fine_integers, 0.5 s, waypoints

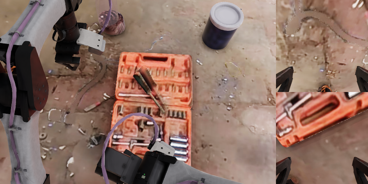R 100 2 92, 20 8 -98, -40 -90 -15, 89. L 427 253 117, -1 2 -100, -100 -8 1, 89. Camera -17 -6 792, 45 7 -89, 14 -99 0
10025,184,9177,-29397,6462,-2700,8904,42745,25304,11706,-23004,21294,377,8868

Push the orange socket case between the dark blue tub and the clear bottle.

10650,-1740,4914,-30945,1051,-4545,8934,42745,25304,11706,-22984,21298,360,8930
